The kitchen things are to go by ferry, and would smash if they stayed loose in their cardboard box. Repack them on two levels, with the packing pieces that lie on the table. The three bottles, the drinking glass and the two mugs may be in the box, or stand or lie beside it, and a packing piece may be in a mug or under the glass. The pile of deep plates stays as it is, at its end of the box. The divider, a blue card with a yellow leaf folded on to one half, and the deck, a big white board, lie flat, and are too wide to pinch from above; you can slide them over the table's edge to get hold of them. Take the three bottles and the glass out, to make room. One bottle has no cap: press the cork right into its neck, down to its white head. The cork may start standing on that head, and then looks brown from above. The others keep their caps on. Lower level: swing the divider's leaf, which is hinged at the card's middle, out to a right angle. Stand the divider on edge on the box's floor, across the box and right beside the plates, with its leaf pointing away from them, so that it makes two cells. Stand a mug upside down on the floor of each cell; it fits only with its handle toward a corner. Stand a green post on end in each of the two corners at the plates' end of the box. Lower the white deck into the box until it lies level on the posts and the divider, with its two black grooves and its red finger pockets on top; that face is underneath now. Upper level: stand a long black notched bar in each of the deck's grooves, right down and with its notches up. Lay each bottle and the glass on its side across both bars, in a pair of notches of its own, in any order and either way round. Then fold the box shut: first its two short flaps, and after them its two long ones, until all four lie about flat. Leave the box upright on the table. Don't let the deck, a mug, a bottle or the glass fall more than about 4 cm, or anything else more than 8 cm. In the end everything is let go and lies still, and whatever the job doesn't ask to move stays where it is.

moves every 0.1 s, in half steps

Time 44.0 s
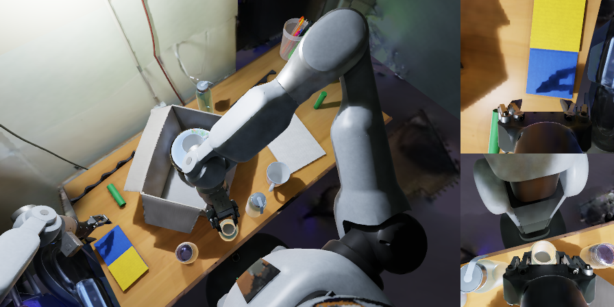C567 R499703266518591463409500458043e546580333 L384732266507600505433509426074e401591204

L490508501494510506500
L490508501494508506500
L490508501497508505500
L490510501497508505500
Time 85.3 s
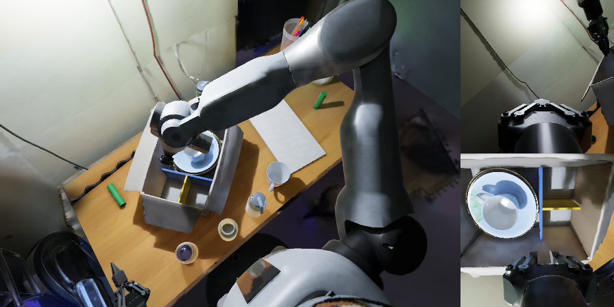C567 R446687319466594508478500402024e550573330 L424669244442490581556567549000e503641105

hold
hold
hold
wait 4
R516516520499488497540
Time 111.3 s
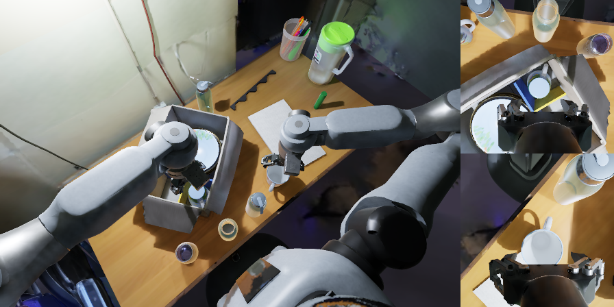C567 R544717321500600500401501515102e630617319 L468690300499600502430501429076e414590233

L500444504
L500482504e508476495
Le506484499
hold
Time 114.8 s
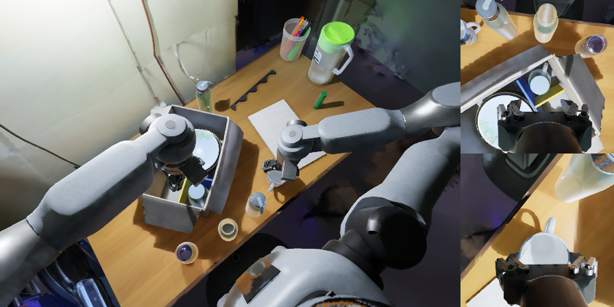C567 R544728320500600501402500518089e628616321 L468685301499600502430501429076e415585232

R497454501501498503490 L514476526511510505513
R497408501502496508490 L527454551523522512513
R484424506507494523490 L533444557525524513510
R481462507507494533490 L531450548521522511500e533450507
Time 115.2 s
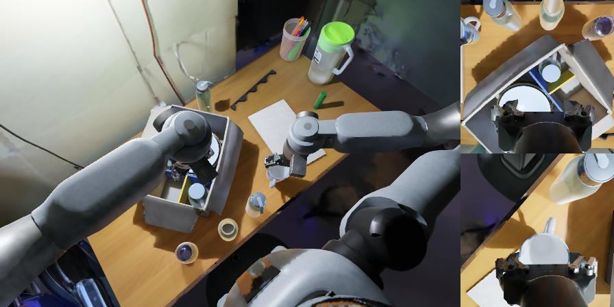C567 R543716321490599503402490514089e636618311 L473677310493598517421505439089e419580234

R493484500504496524490 L521464535516516508500e528456501
R492484502504496527490 L516466534519518507500
R486480503506492535490 L520462543524524503500
R491480504505492537490 L525462539525528495500
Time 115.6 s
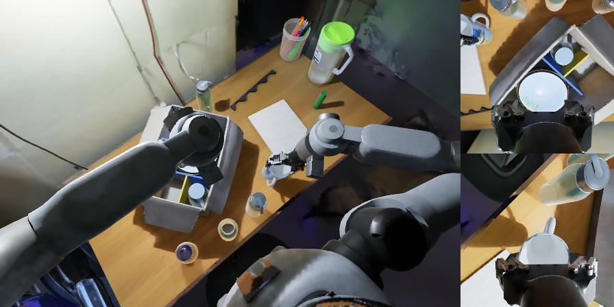C567 R540713322468595505406467507089e648623291 L477669319495594533412511455089e421575232

R491480504505492537490 L521470535523526486500
R492482505505494537490 L513482525521524482500
R495484504505494537490 L511488519518524479500e445554453
R494484501505494537490 L510492514516524475500e443564452
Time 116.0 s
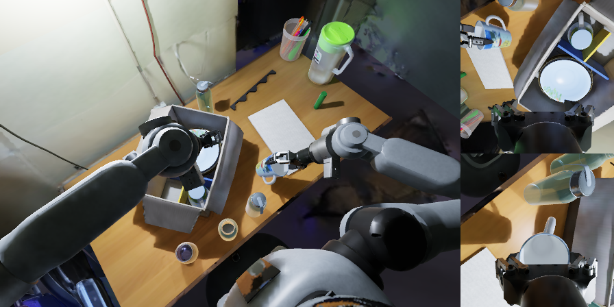C567 R537708322443582506418443498089e654628269 L480665325515587547408529475089e411582222

R493484503505494537490 L510494514516524475500
R492482505505494537490e504500446 L506496509514522474500
R493484507504494538490e503492466 L506498506514520471500
R496488502503490535490 L498500506514518471500
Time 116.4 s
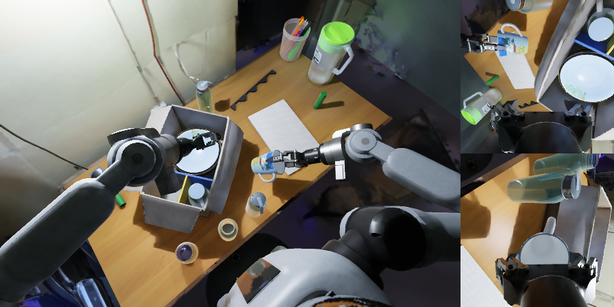C567 R534704323422562505437423490089e654630259 L482664326540576551413549496089e403595213

R495488504503492535490 L495500504513516468500
R482476505505492537490e499506509 L494500501512512467500
R477472507505490537490e502488537 L489504498510510466500
R473474502505484534490 L490504494509508463500
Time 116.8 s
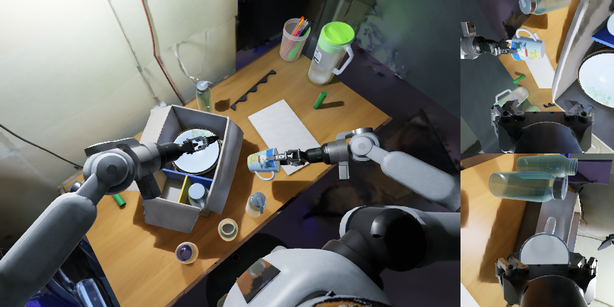C567 R530698323408539499461410482089e654632261 L483664326563558552428569510089e398608204

R467472503502484534490 L485508490505502463500
R454458506505482534490e492486594 L484508485502500463500
R445456505507480530490e486468619 L481508481502498463500
R464478496504486517490 L484508488502496478500e498510477
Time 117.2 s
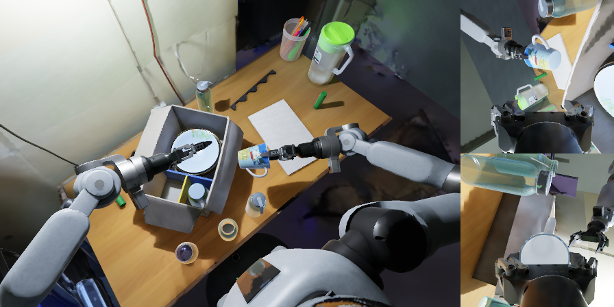C567 R520690324402518488485404475089e651630279 L481665322576538552449585512089e396618196

R466478497501488513490 L488510490499496483500e499498483
R451460499501484517490e470472595 L491502485500496478500
R438450501504480519490e459460616 L483512482499494476500
R442462494505480515490 L483514482498494477500
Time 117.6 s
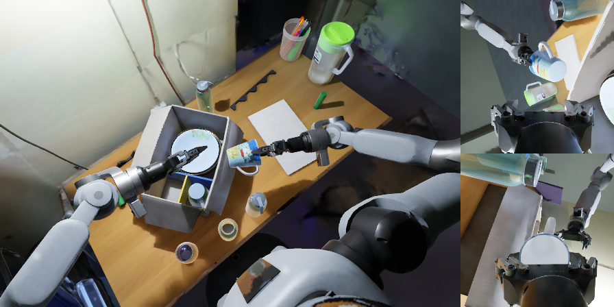C567 R510683323403507477500404472089e645625297 L480665318580526554463592512089e396621192

R443462497504480512490 L485512483498494477500
R444458498504480512490 L486510484498496477500e500508486
R459470497504486509490 L490510489498496485500e500498493
R467480496503490507490 L488508492498496489500
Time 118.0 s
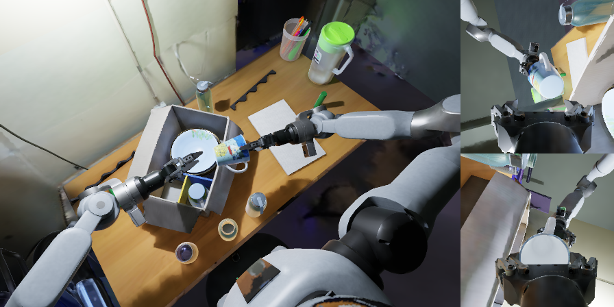C567 R500675323406500466511405470089e633615316 L479667315582515555476597510089e396623190

R471480498500490507490 L488502492500496488500
R472480496500490507490 L491508492499496490500
R477484499501492506490 L493510493498498492500
R481486500502494504490 L493506496500498493500
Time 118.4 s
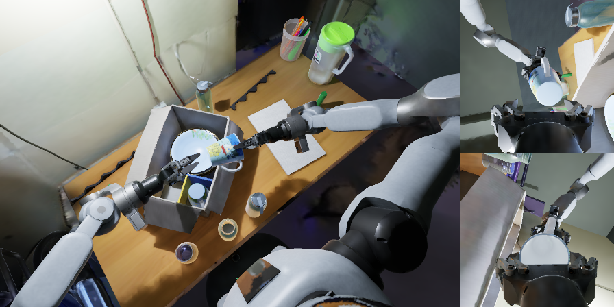C567 R496672322408497461516406470089e624611324 L478667313582509556483598509089e396624188

R483486501502496504490 L492506497499498494500e499492502
R487486499500496504490 L492506497499498494500e498486503
R489488498 L493504500
R490490501501498503490 L494504498499498497500
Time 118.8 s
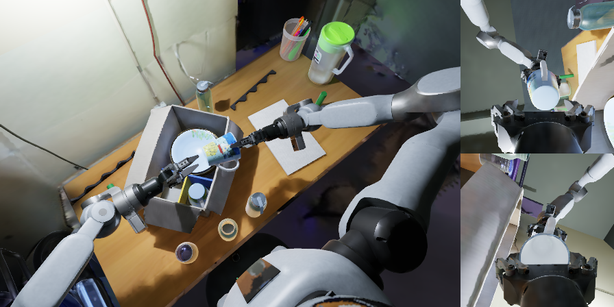C567 R493671322409496458518406470089e621609326 L477668312582506557487599509089e396623188

R490490501500498504490 L494502498
R490488501500496504490 L494504498499498497500
R491492499 L496504500
R494492501 L496504500e500490504
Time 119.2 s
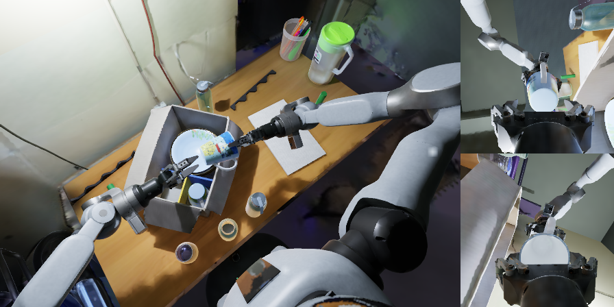C567 R492669322410495456520407470089e618609328 L477668312582505557489599508089e396624188

R497494501 L494504501e500490504
R498496499 L496502502
R500496500 L496500502
R500494500 L496502502
R498494499 L496502502
R497496501 L496502502
R497494501
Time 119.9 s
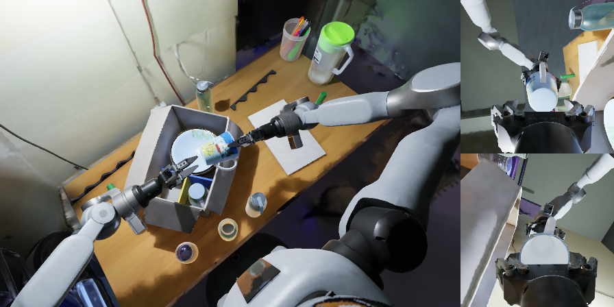C567 R491669322410495456520407470089e618609328 L477668312582505557488599508089e396622189

R500494500
R500494500
R500494500
R500494500
R500494500 L508506510502500497500
R498496499 L518510521505502496500
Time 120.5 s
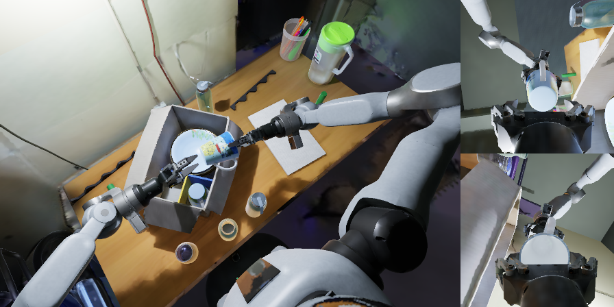C567 R492669322410494457520407470089e618609328 L478669313582503557490599509089e396623190

R497496501 L524510522
L519502519
L517500514
L517502511
